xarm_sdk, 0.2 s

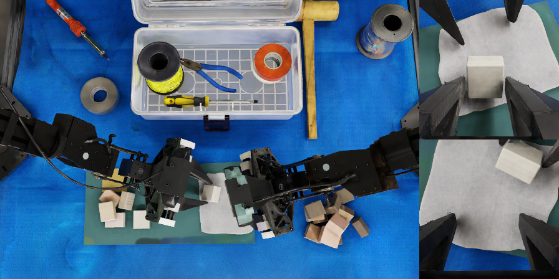R -119 -50 20, -15 51 -85, 96 26 -1, 52. L -104 20 31, -18 -78 -60, -97 22 1, 29. Camera -159 6 785, 20 1 -98, 1 -100 -1
right.set_servo_cartesian([-118.6, -50.0, 20.0, -179.5, -32.2, 105.1])
right.set_gripper_position(704)
left.set_servo_cartesian([-103.6, 19.6, 31.4, 179.2, -53.0, -102.3])
left.set_gripper_position(391)

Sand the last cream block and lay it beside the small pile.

right.set_servo_cartesian([-118.6, -53.7, 16.0, -179.8, -30.9, 105.7])
right.set_gripper_position(718)
left.set_servo_cartesian([-132.2, 20.5, 28.0, 179.6, -52.0, -106.2])
left.set_gripper_position(0)
